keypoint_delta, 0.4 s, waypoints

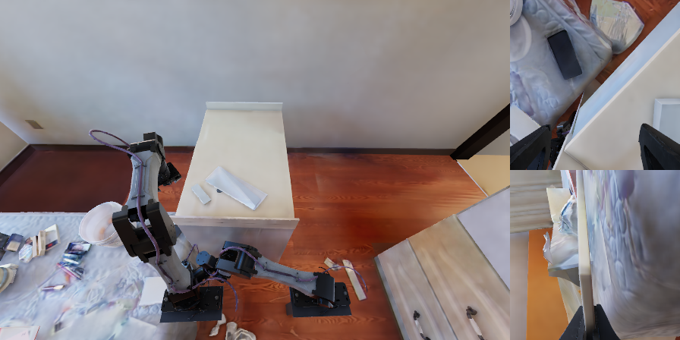R -310 991 125, -83 22 -51, 22 97 7, 3. L -338 646 437, -16 97 16, 74 1 67, 60. Camera 1046, 2 78 63, 100 -2 0

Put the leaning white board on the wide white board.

R501502499502506501500497501 L501497498495498500502499506
